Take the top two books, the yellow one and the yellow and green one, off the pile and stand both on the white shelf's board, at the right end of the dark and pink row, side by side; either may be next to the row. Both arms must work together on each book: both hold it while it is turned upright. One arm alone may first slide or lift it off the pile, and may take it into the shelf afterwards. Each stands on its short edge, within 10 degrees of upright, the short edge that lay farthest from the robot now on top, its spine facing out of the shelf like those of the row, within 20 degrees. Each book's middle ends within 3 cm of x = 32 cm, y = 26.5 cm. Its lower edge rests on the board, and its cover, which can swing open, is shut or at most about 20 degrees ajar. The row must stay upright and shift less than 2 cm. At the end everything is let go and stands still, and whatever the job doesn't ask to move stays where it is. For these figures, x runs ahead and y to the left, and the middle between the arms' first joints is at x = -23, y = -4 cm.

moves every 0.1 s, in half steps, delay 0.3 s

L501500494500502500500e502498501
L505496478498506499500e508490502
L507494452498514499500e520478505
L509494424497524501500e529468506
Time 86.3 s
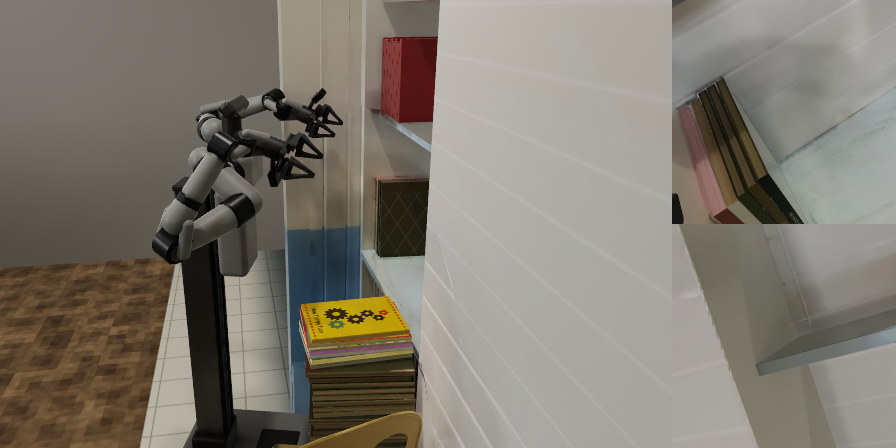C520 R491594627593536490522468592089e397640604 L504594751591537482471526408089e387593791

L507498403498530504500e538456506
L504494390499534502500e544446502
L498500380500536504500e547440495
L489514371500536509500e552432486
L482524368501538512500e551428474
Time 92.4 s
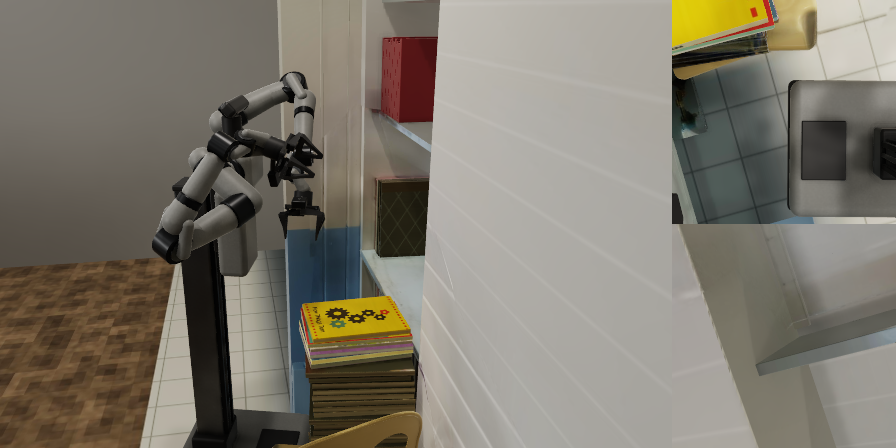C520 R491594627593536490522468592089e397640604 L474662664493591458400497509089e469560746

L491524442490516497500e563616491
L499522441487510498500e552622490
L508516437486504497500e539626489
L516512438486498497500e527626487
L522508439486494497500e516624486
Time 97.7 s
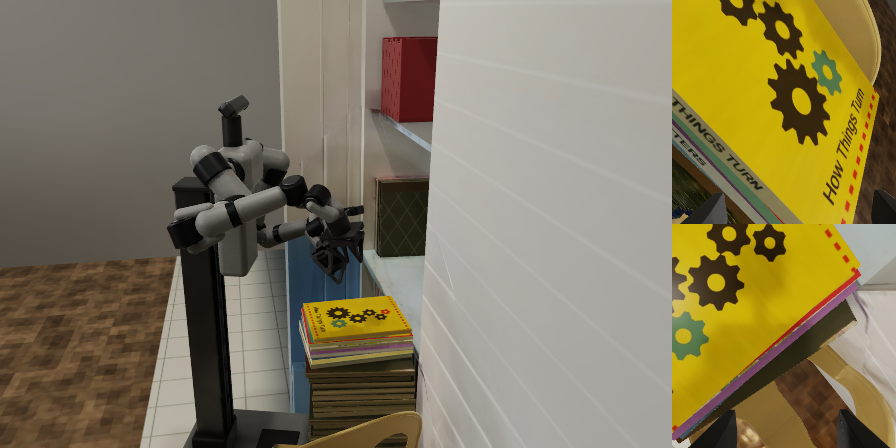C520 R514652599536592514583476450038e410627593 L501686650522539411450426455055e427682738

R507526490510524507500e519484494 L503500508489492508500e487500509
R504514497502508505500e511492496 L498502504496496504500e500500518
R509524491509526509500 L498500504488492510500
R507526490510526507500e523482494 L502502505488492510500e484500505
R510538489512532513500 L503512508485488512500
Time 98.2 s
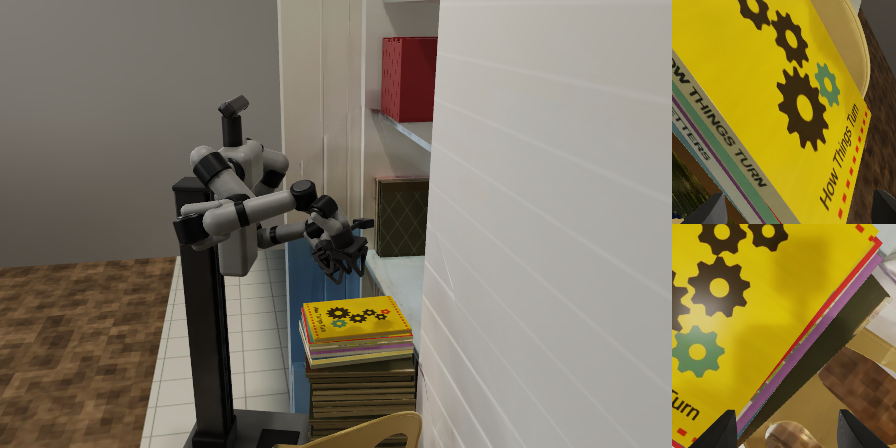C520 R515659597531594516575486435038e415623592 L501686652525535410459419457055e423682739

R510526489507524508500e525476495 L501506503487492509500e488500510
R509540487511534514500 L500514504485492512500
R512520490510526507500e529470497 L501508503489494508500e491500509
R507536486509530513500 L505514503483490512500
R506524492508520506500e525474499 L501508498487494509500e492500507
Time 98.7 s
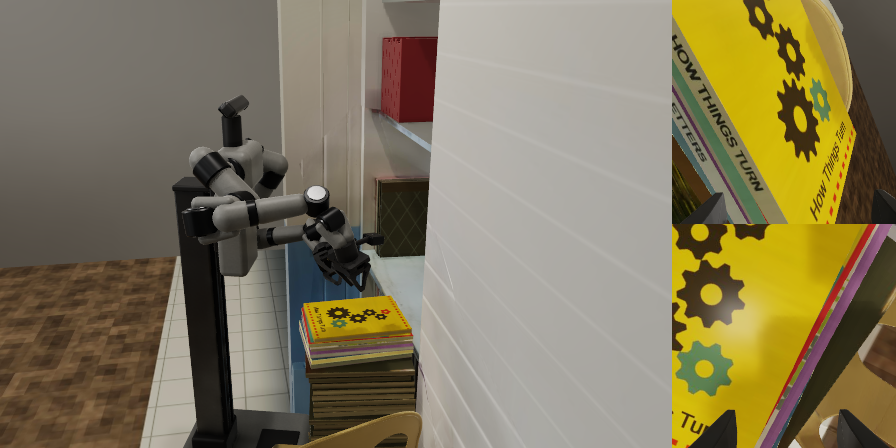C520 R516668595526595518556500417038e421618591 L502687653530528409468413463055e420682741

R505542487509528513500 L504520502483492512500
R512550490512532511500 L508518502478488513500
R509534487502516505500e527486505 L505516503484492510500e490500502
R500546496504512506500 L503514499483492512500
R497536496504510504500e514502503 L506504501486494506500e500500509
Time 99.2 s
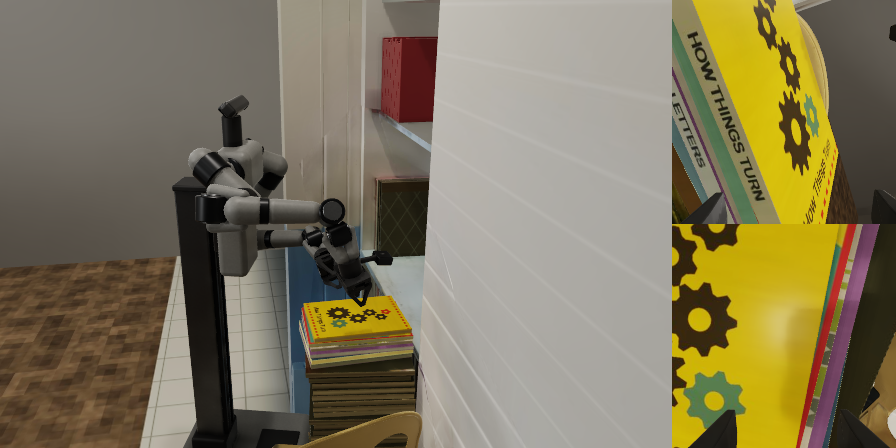C520 R518677593523595522532514406038e428611590 L504691654534519408478406473055e418682742

R498538495500506504500 L509514505484490510500
R499524497e510500503 L504506502487494507500e499498511
R499536497501506503500 L505516503484492510500
R498528499e510500503 L505508503487494507500e501500512
R496524498 L507514504486492511500
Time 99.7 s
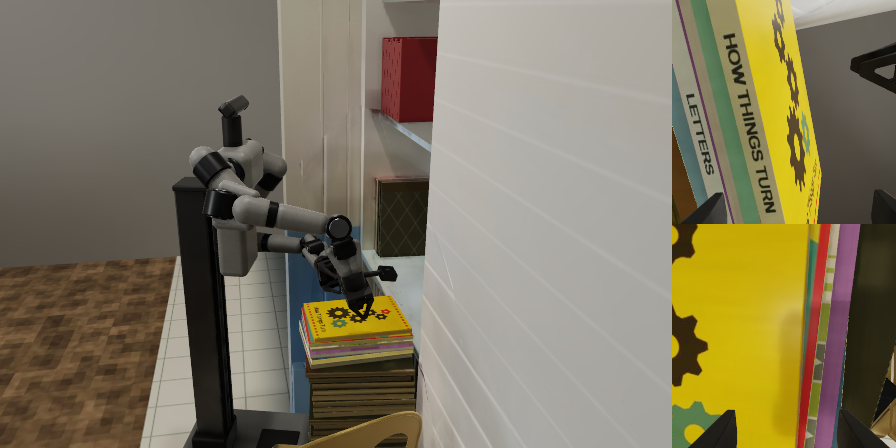C520 R519685592522595523523518404038e434609591 L505694654539510408488402484055e415681742

R501518498 L509516505480488512500
R501512498 L507518504484490510500
R497508496e508490502 L504506502491494504500e503500508
R499504497e508484502 L508496502492496503500
R503496499
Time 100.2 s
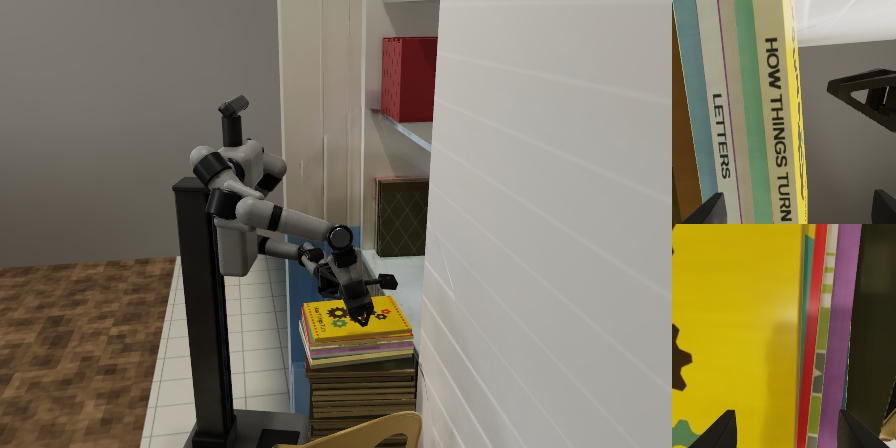C520 R519691592521595523521519404038e435608592 L505699655544503410497400495055e414681742

R509490505
R504496500 L503496499
L503496499
hold
hold
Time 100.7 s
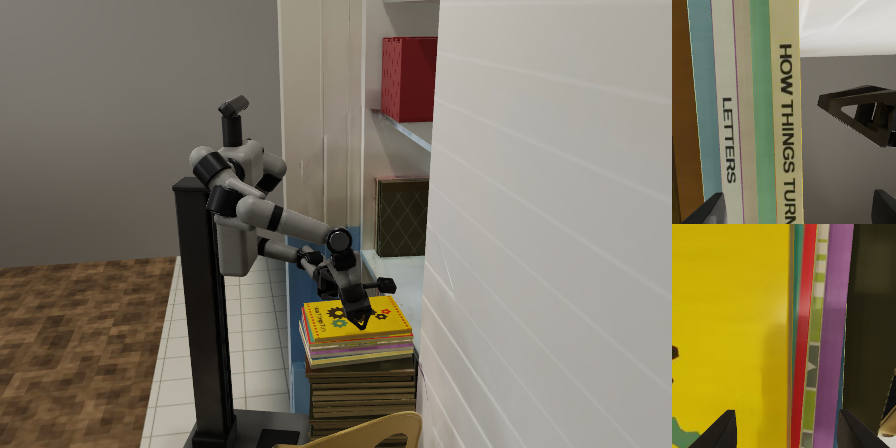C520 R518692591521595523520519404038e436607592 L506700655546501411500400499055e414681742

R504498502
hold
hold
hold
R501506503502502501500
R503512504
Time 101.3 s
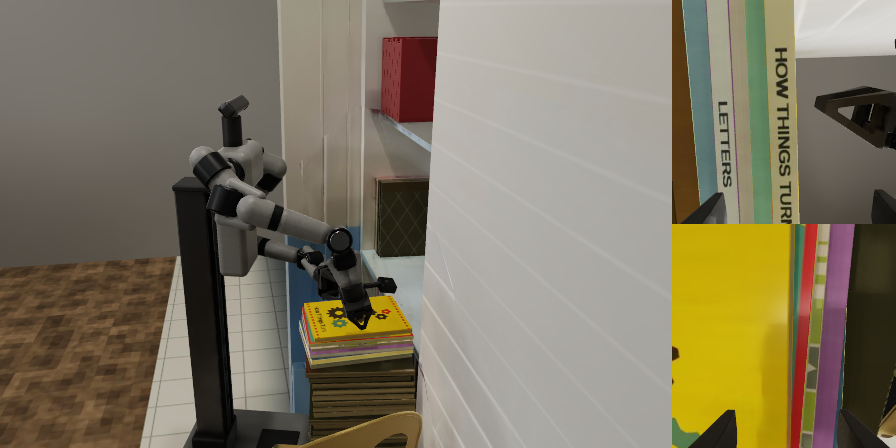C520 R518692592521595523520519404038e436607592 L507699655547500411500400500055e414681742

R504512502
R501514498
R503514499
R503512499e513486505
R500514500e512484504
R497514496
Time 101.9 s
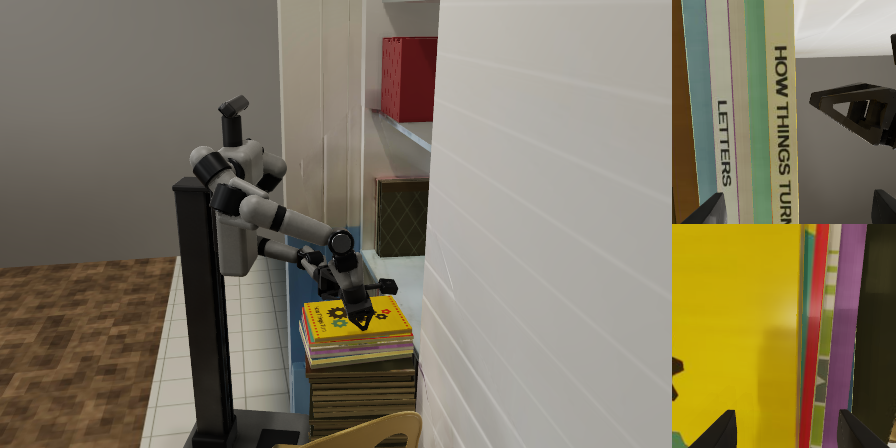C520 R519694593521595524520520404038e438607592 L507699655547500411500400500055e414681742

R504506502
R500510500
R498514499
R496516498
R497514496e513488505
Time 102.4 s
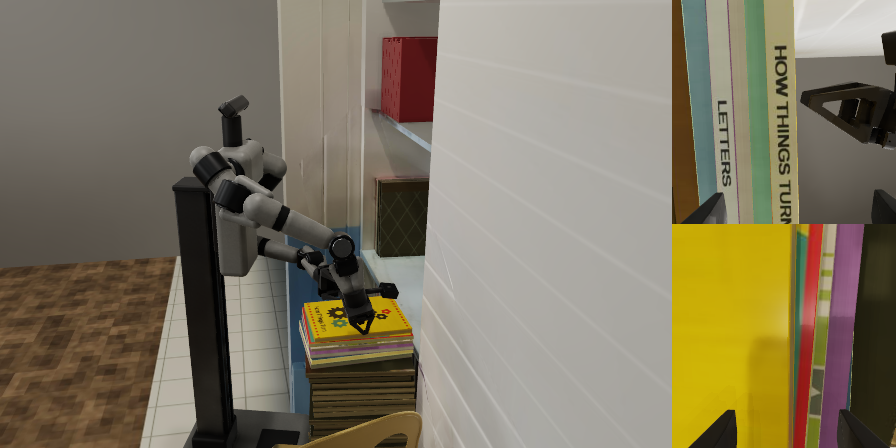C520 R520696593521595523520519404038e440605593 L507699655547500411500400500055e414681742

R500514496e515484505
R500510496
R500500500
R500500500
hold
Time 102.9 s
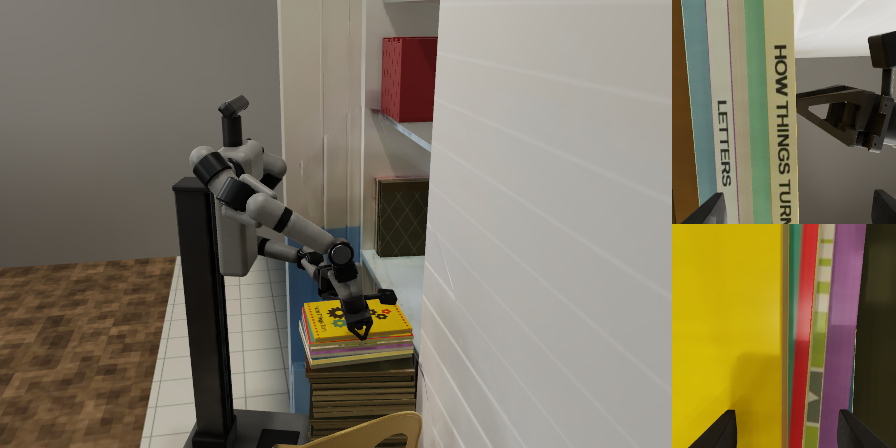C520 R519700593521595524520520404038e442604594 L507699655547500411500400500055e414681742

hold
R497500505
R494500512
R489500530
R487500543
R488500550
R489500553e498492499
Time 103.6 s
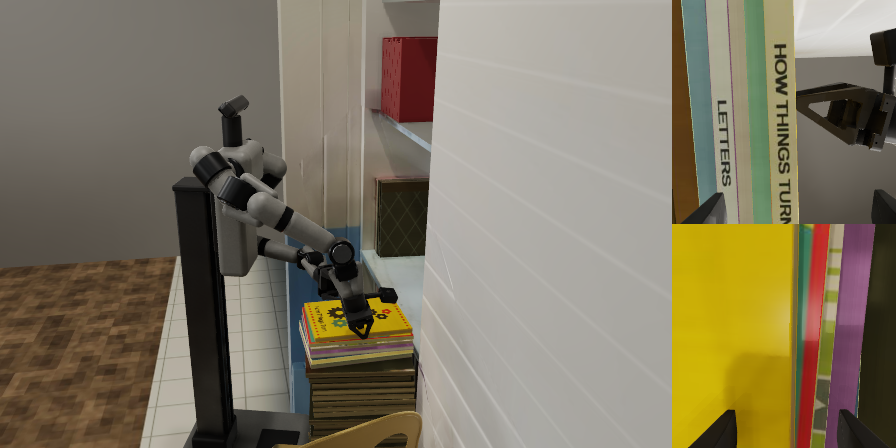C520 R519700595521595522520518404038e443603594 L507699655547500411500400500055e414681742

R486500558e500490500
R487498556
R492498543
R493500532
R498484513
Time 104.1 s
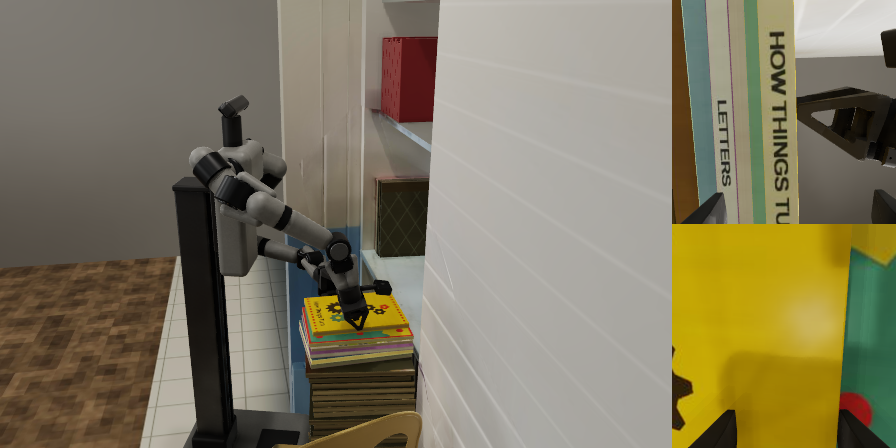C520 R517700606521595522519518404038e441603593 L507699655547500411500400500055e414681742

R501470503
R504464496
R501470494
R496486498
R496496503
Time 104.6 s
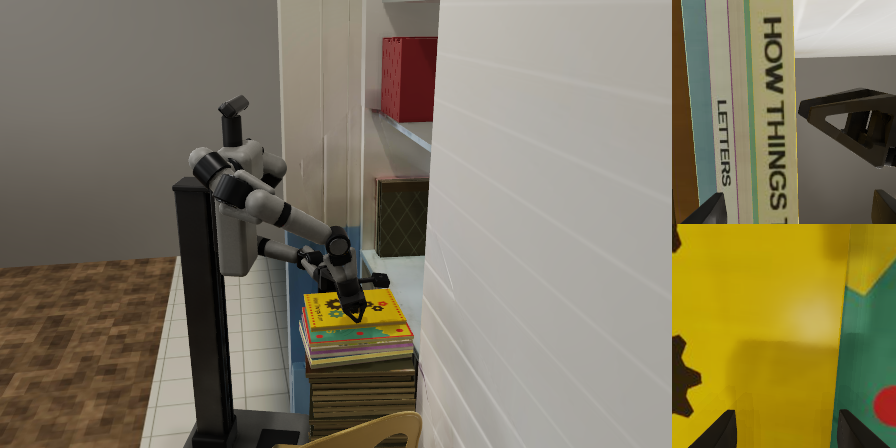C520 R516696610521595522519518404038e440602593 L507699655547500411500400500055e414681742

R496500504
R496502503
R495502502
R495502502
R496502503
R496502503
R496502503
R497502501
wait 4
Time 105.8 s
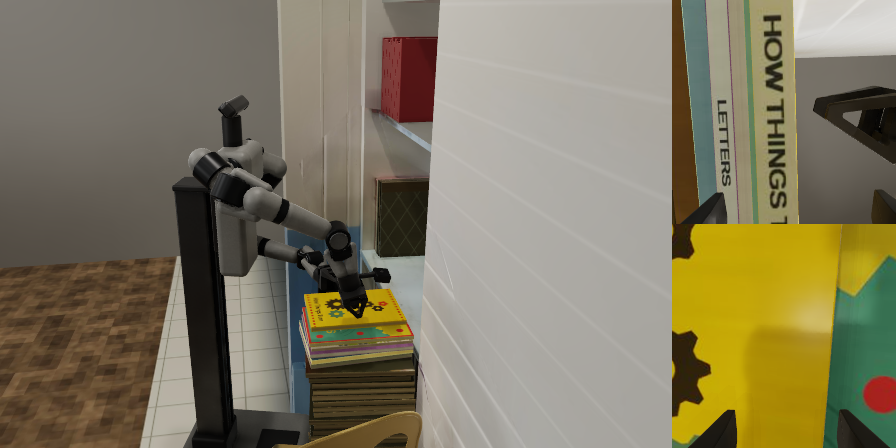C520 R517693610521595523519519404038e439601593 L507699655547500411500400500055e414681742

hold
hold
R499496493502502501528 L503500495
R500490487504502500528 L507502490
R502492487503502499515e495502497 L506500492e513500505
R507482477507504499500 L515500483500502500500
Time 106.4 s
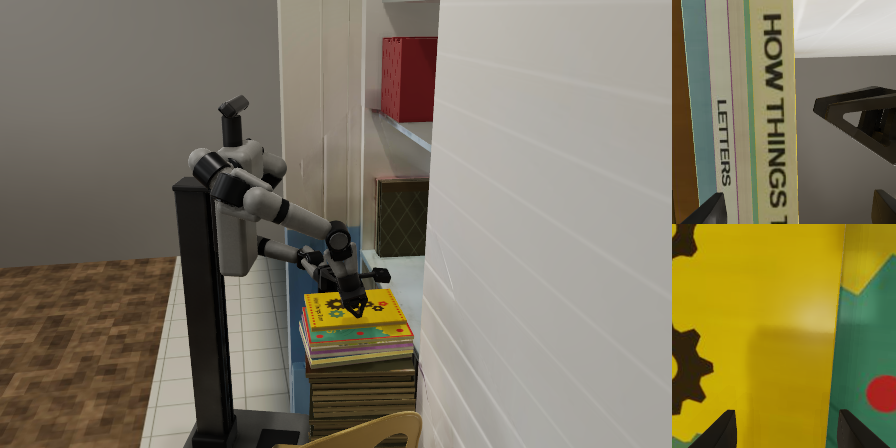C520 R516694610521595523520519404044e439601593 L507699655546500411500400500055e414681742

R506474465511504501500 L522500471
R512466450512506499500 L522506471500504500460
R509478473510504498500e496498500 L514494480499502497460e526502497
R508478471509504500500 L514496485501502498460
R505474464513504500500 L509498487501502498480
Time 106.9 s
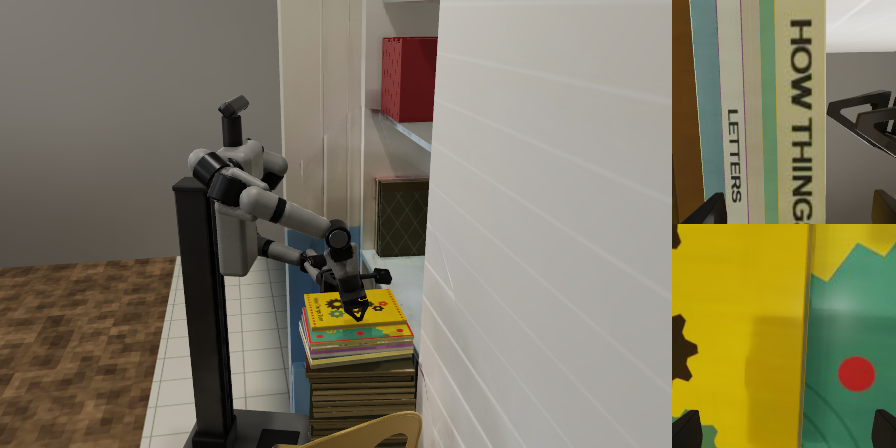C520 R516690605520593530518526405065e437600592 L509701651545500411502400500047e419682742

R511466447512506499500 L505496491500502500486
R508464457516506499500 L501496494500502500486
R500470460515506501500 L500496496500502500486
R488474471517506502500 L500498496
R480474483519506503500 L500498496
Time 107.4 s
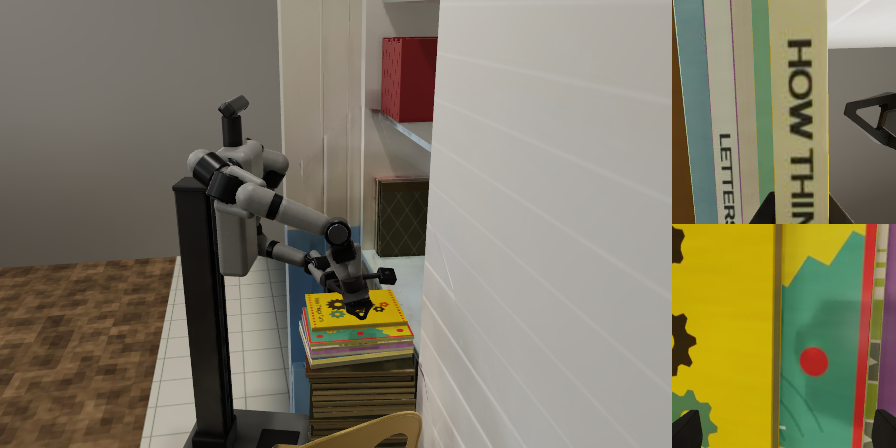C520 R518683596521589540514538409065e437599592 L511701648544500410500400500015e423682741

R474472489522506500500 L499490497
R471474490522506500500 L499484497
R472474493523508498500 L501468498
R474472494521508497500 L502450496498504499490
R476470499522506496500 L510440485492516498490
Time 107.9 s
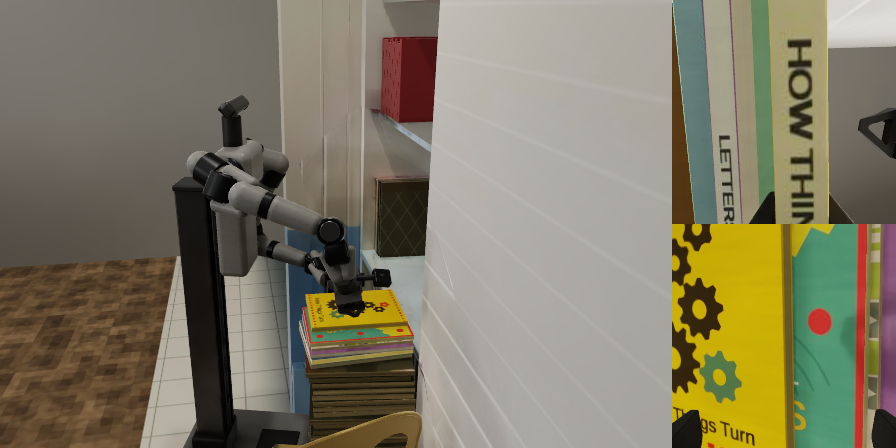C520 R512677591521582554508554416065e434598592 L511701648544500410500400500015e424682741

R484460501523506494500 L517434471487526498490
R488452489519506494500 L532426463485530495490
R480460487520506497500 L545416460481532493490
R469472491521506499500 L543416459480534495490
R469476491520508501500 L542414461478534495490
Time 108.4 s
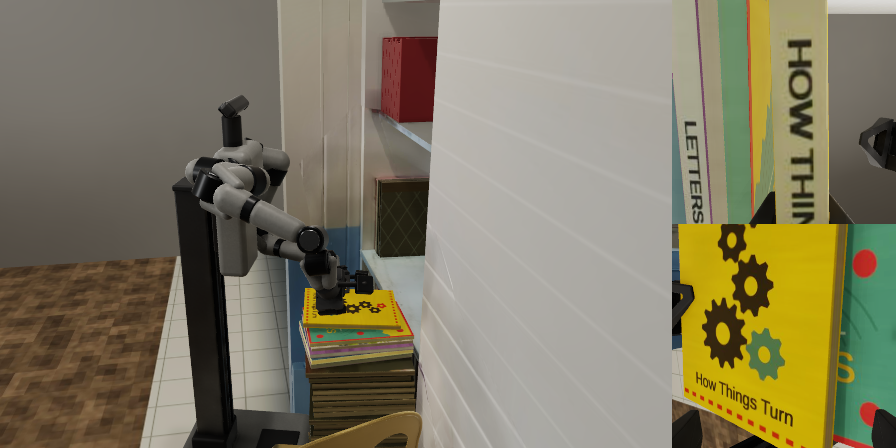C520 R503673590524568569502571429065e428596591 L511697645531503405504400498014e431681741

R479478496522508500500 L549404473475530496490
R492478503523506498500 L555394485475528496490
R501494516527508500500 L556398495477522497490
R507504526530510502500 L547404497479518498490
R513508531533508501500 L525426495482512500490
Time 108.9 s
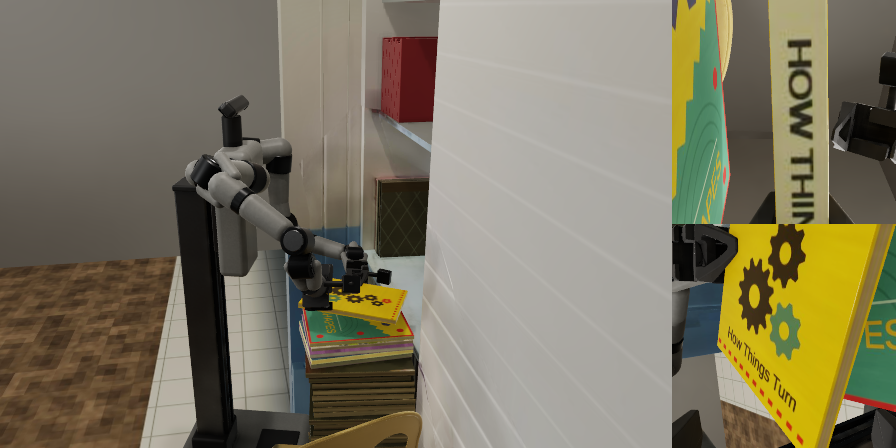C520 R497666589528554580499583445065e428591592 L520687638502494400507400506014e457674737

R513506531530508502500 L513446493485506499490
R512508529529508501500 L504458493487504498490
R513506527529508501500 L501464494490502497490
R510504521522508500500 L503464495490502497490
R504506513515506501500 L503464495490500497490
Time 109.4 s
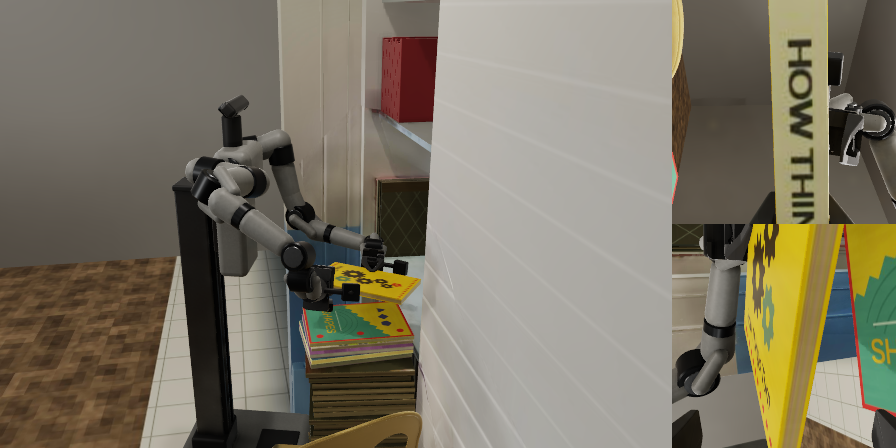C520 R498665596533533589494594467065e428599590 L528677639492487401509401513014e471666734

R504504504507502499500 L503464495490500497490
R504500500 L503464495490500497490e506494501
L503464495490500497490
L503464495490502497490
L504462496490500497490
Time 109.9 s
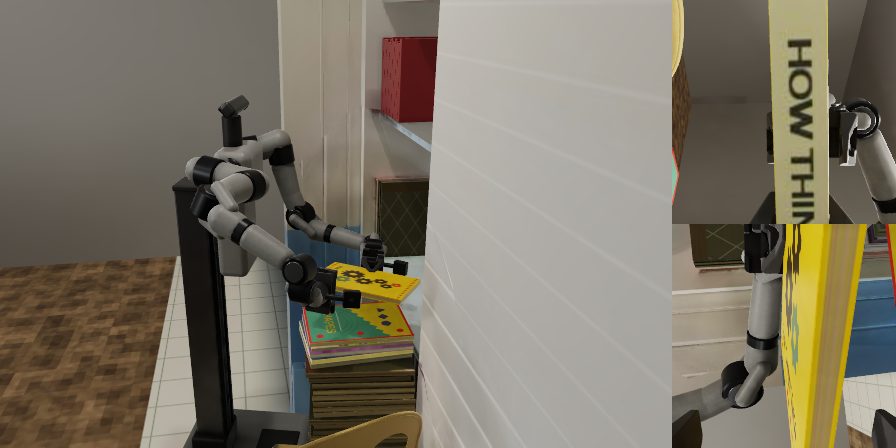C520 R500666600536520591492598482065e427608589 L527677639492487401509401513014e471665734

L505462494490500497490
L503464495490500497490
L503466495489500499490
L503466495489500499490
R503510504500500500485 L503466495490500497490
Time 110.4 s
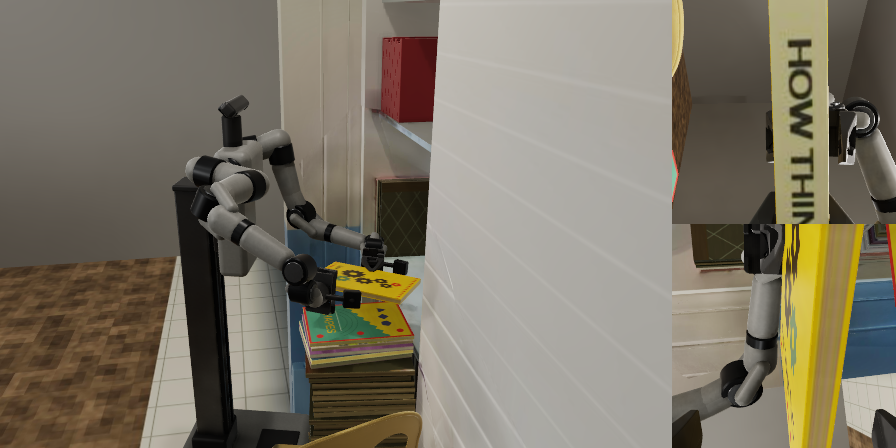C520 R500666600536520591493598482065e427608589 L528677639492487401508401512014e471665735

R504520509500500500485 L503466495490500497490
R509526522501502503493 L503464495489500499490
R512528533 L503466495489500499490
R517516542500500500460 L503466495490502497490
R516510544501498498460 L501466494490502497490
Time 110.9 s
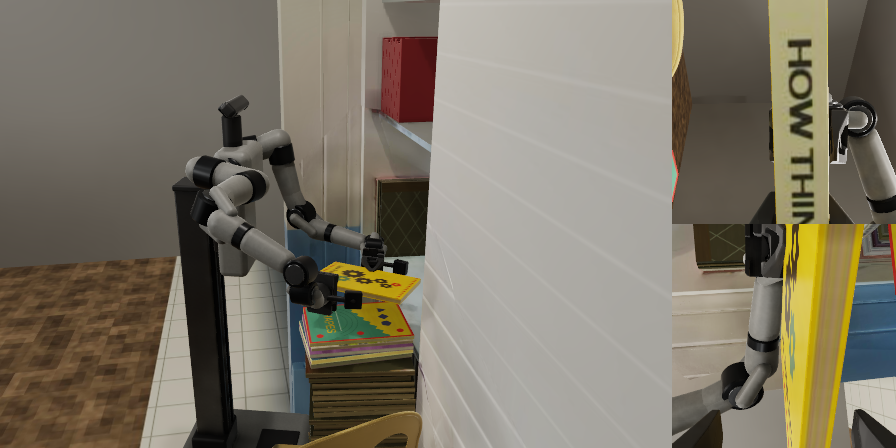C520 R501668601537519591493598482049e427611589 L528677639492487401508401512014e472665735

R508508529500498500465 L502468492490500497490
R503506515500498500485 L501466494490500497490
R503502513498498499485 L500464491490502497490
R502500510498498499485 L499462488490502497490
R500502509 L497464487490502497490
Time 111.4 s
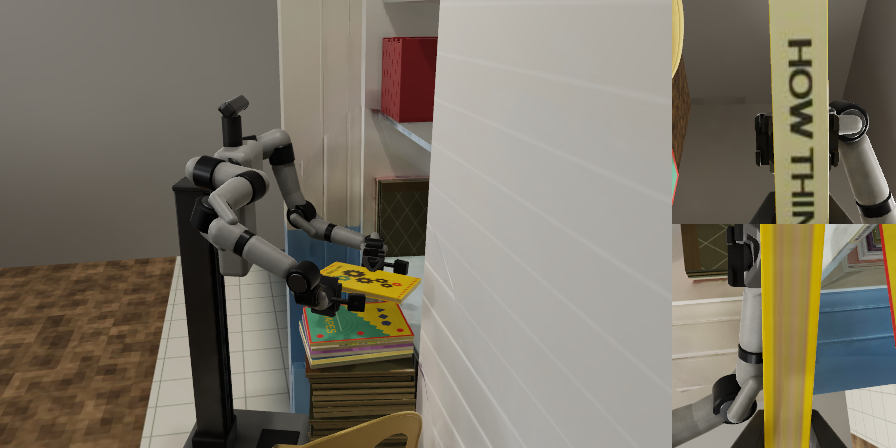C520 R504672607538519591491598483015e426615589 L528677640492487401509401513015e472665735

R500502509 L497464487490502497490
R502500510497498492490 L499460488488502492490
R503498513496496487490 L501458489488502485490
R506496514491496473490 L502450492484502469490
R505498516489496463490 L505442494481502459490
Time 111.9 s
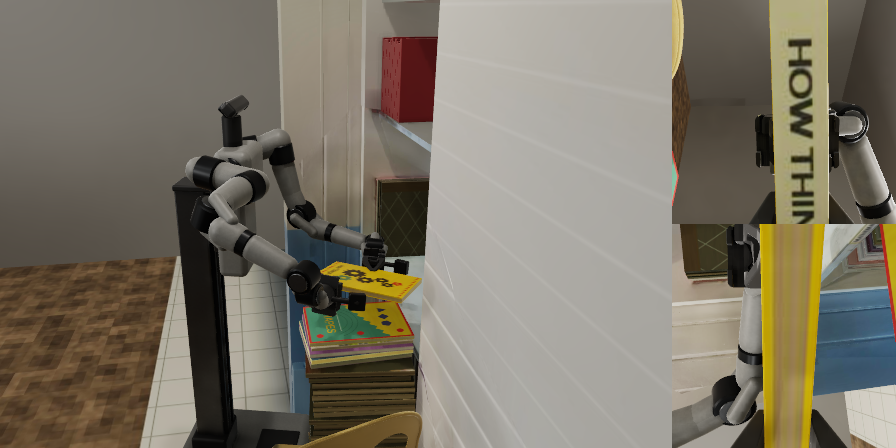C520 R504672607538519590492598482015e426613589 L529677640493486401508401513015e472665736

R508494515488494458490 L504440493480504456490
R508496515488494458490 L505440494481504454490
R512492515486494457490 L507438495481502452490
R514490516486494457490 L507438495479502453490
R517492515487494455490 L507442495481502454490
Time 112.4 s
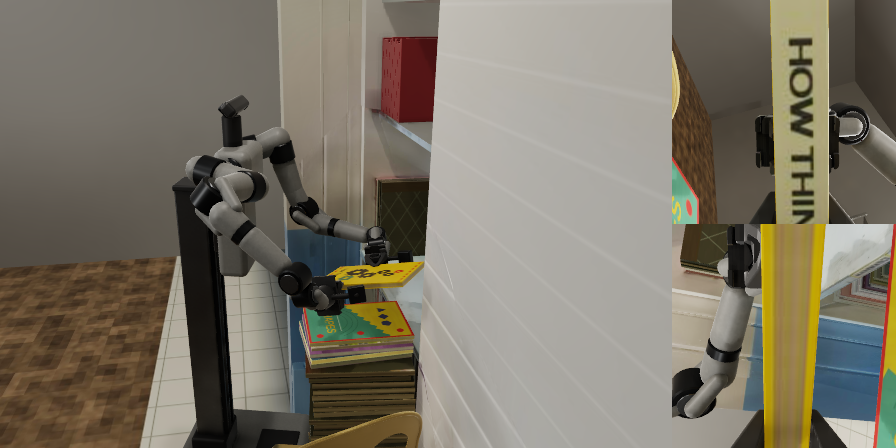C520 R506672609542515589520594474016e427604590 L531673641489481402480404521015e474662739

R516494517489494456490 L506444496481502452490
R519496516488494458490 L504450497483502453490
R519498516488494458490 L504454497482502455490
R521498515486494457490 L502460496482500455490
R523498512486492457490 L502464496482498455490
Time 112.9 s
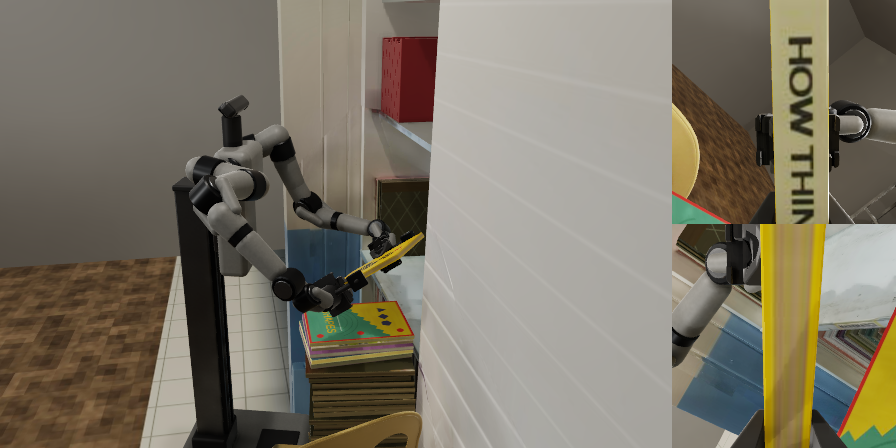C520 R511671610545510589555576464016e427604590 L535666643481475405444423531015e477659743

R525498513486492457490 L499466497482498455490
R525496513487492455490 L499470497481498457490
R527492514487492455490 L500470496481500457490
R528490512487494455490 L503466495481498457490
R530482511489494456490 L503464495481498457490
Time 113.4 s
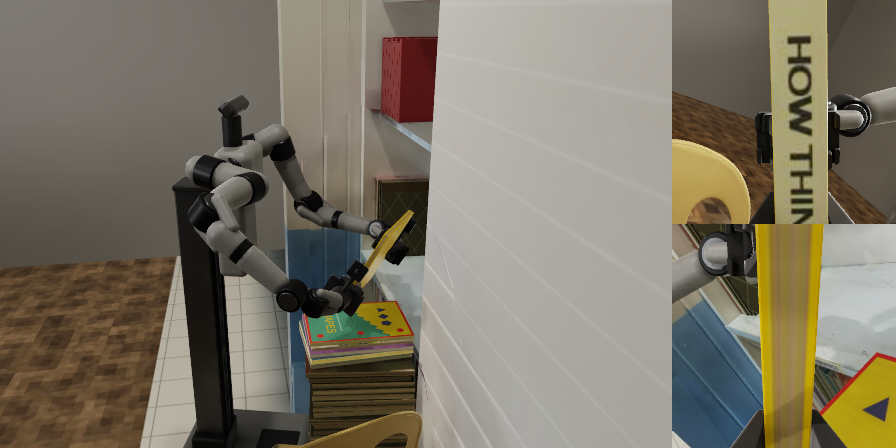C520 R517671611543506590580545459015e425615590 L537661645474473407419455536015e478658743

R530480511489492456490 L503462495481498459490
R526478511492494467490 L502466492485498468490
R520478513497496476490 L501468489488500478490
R512480511498496486490 L498472486491500487490
R506482510500496491490 L497474485495500493490
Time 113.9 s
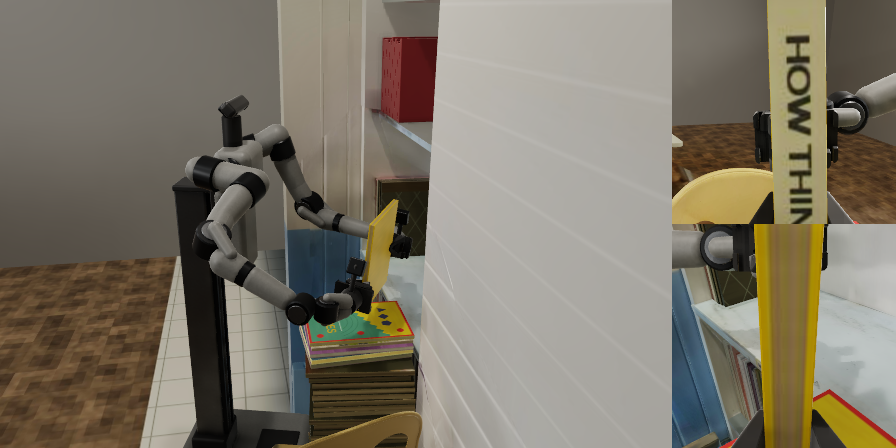C520 R523671611540503592591510460015e425633593 L539659647466473410408490537015e478658740

R504484511501496494490 L496476487496502496490
R504484511501498494490 L494476486495502497490
R504484511501498494490 L496476487495502497490
R504484511501498494490 L496476487495502497490
R504484511 L496476487495502497490
R505484512 L497476485
R505484512502496496536 L497476485
R505486512502498496536 L496476487
R504486509500498496529 L496476487
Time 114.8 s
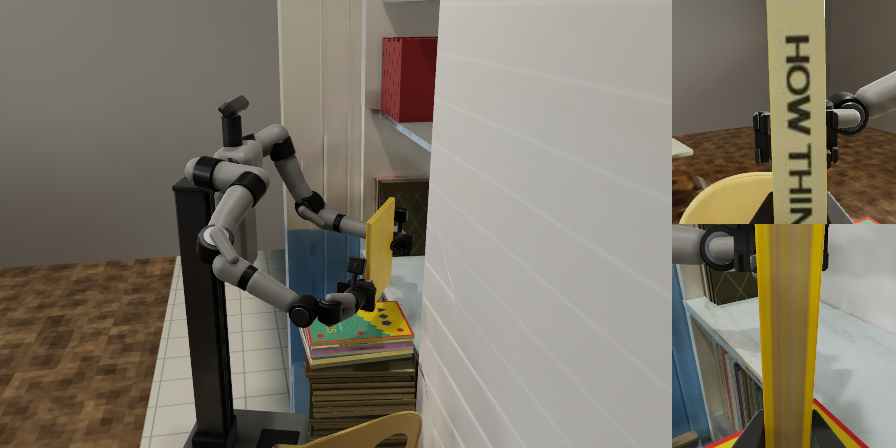C520 R524670611539503592592503461015e426636594 L539658648465472410407497537015e479658738

R503494504501500498508 L502474492495498497490
R504494502 L504472493495498497490
R504496502 L501474494495500497490
R502496501 L501474494495500497490
R499494497 L501474494495500497490
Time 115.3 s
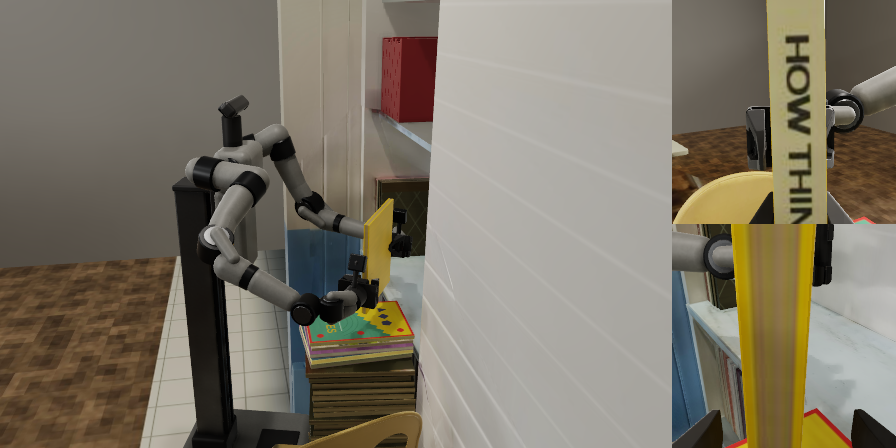C520 R525669612538502592592502462049e426636594 L538658646464473411408497538014e479658738

R497494492 L501474494495500497490
R492494476 L501474494495500497490
R487496460 L503474495495500497490
R486496453496504503500 L507474495495494497490
R484494456495506506500 L513478493495488497490
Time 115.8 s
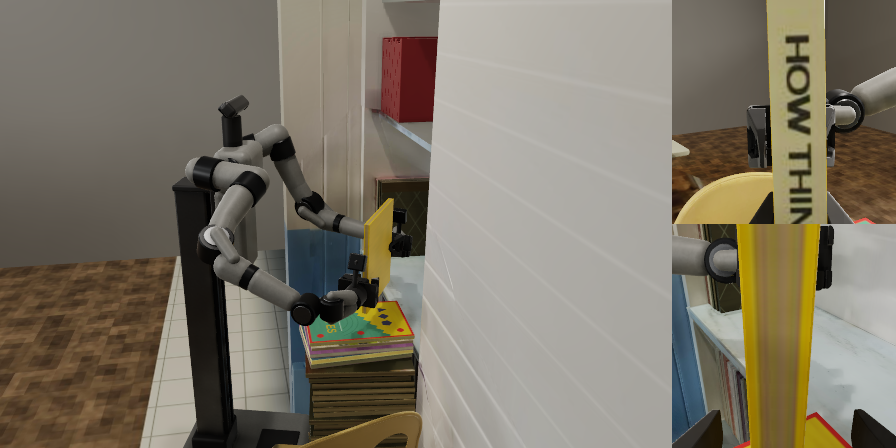C520 R524668612538501593593502462049e426636594 L538658646464473411408497538014e479658738

R486494466490510515500 L528482494496474498490e493508514
R490496475486514522500 L538490497497462496490e486514520
R496496487482514527500 L549488500497452496490
R496498487481516529500 L552486499496448496490
R494500490480516530489 L549486496496448496490
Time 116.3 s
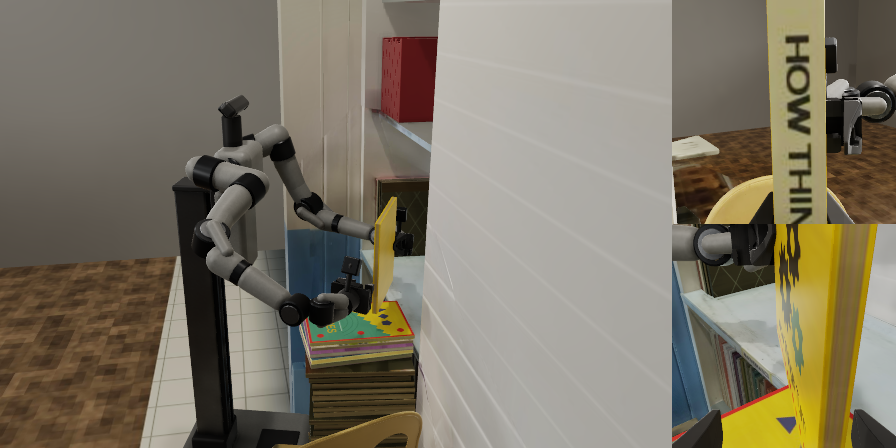C520 R521667601543508590590506457049e425628592 L542657645476473407403497526014e477659739

R493498487478516529489 L547484495496448496490
R499492488480516526494 L549480496496448496490
R505486489482516522500 L550472494494448495490
R505492491484518523500 L544466502493448492490
R499502493485518526500 L538464510493448492490
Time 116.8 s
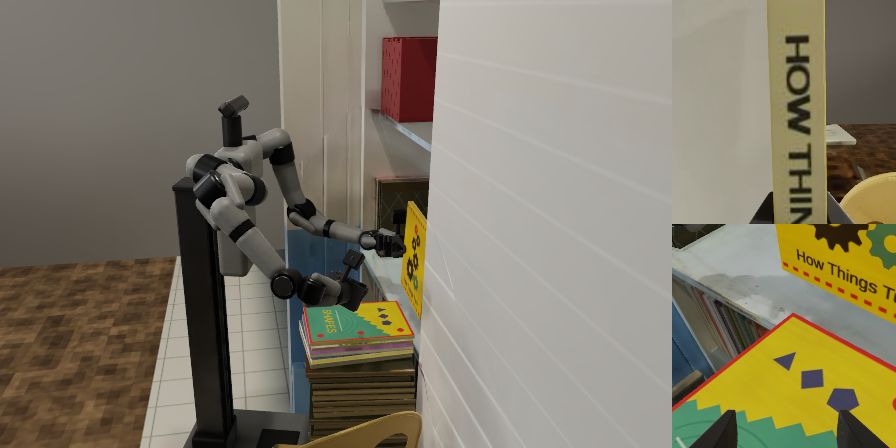C520 R518668598550533580579521442038e430599591 L556660645521475406402498478014e471665740

R498502495483516525500 L521472538493452492490
R500498491484516523500 L509480563493452492490
R500498491484518523500 L496490592496452491490
R499502493484518523500 L489500606497454492490
R498500495484516523500 L482504610498454495490
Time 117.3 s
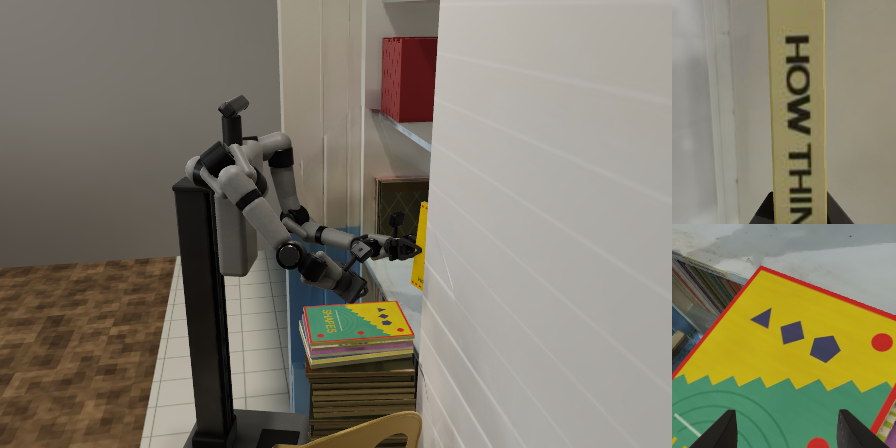C520 R518668596551555567565527429038e434582597 L566661651562475426423498437014e464670737

R501496494484516523500 L484504611498454495490
R501498494481516524500 L486500616499456493490
R501500494481516524500 L484498615499460493490e430526492
R499502493484516523500 L481496613497466492490e426526483
R496502494484518523500 L477496612495470493490
